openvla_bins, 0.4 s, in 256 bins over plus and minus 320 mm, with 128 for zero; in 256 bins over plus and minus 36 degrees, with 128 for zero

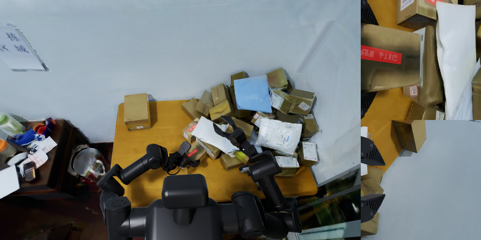R 210 7 1129, -52 -55 65, 74 -67 2, 52. L 78 223 1285, 47 2 88, 69 61 -39, 92. Camera 1278, -1 -54 -84

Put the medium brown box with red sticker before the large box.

128 128 128 128 128 128 118 119 124 111 128 127 129 120
